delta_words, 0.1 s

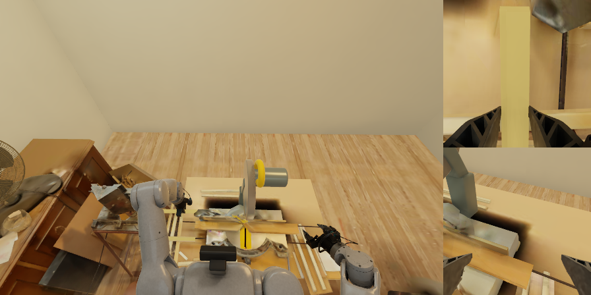R 403 940 316, -23 60 77, 95 -2 30, 78. L -255 1145 495, 9 100 -1, -3 -1 -100, 23. Camera 1239, -1 75 66, 100 2 0

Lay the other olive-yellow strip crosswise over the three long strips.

L down 4 away 1 tipaway 0 close 23
